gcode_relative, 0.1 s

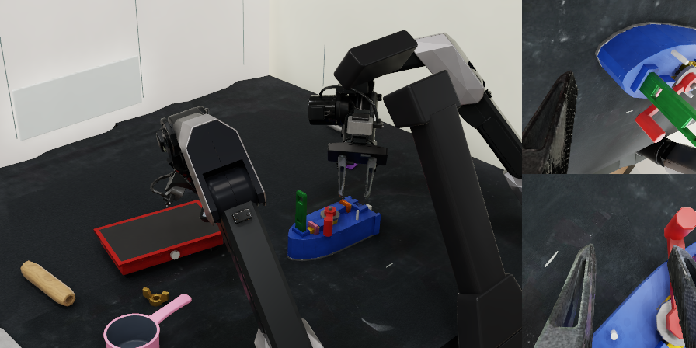R 275 -69 134, -47 62 -63, 79 61 1, 43. L 390 99 110, 2 -60 -80, 38 -73 56, 70. Camera -491 881 843, 64 -60 -49, -68 -73 0

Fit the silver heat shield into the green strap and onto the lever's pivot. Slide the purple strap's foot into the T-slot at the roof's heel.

T1 G91 G1 X0.7 Y-6.3 Z1.0 A0.2 B-0.1 C-1.7 S43.6
T2 G91 G1 X0.9 Y12.3 Z-0.6 A1.0 B-1.3 C-0.6 S69.4
